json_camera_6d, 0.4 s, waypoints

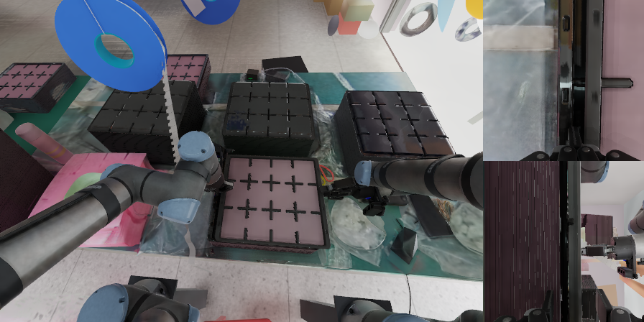R 279 108 704, -99 11 6, -11 -53 -84, 43. L -84 109 713, 5 46 89, 100 3 -8, 0. Camera 764, -5 -54 -84
{"right": {"position": [0.279, 0.108, 0.704], "rotation": [0.059, 0.842, -0.536, -0.105, -0.529, -0.842], "gripper": 0.043}, "left": {"position": [-0.084, 0.109, 0.713], "rotation": [0.061, -0.887, 0.458, 0.997, 0.029, -0.076], "gripper": 0.000}}

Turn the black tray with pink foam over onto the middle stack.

{"right": {"position": [0.278, 0.108, 0.704], "rotation": [0.058, 0.842, -0.536, -0.104, -0.529, -0.842], "gripper": 0.000}, "left": {"position": [-0.080, 0.108, 0.712], "rotation": [0.061, -0.888, 0.457, 0.997, 0.029, -0.077], "gripper": 0.000}}
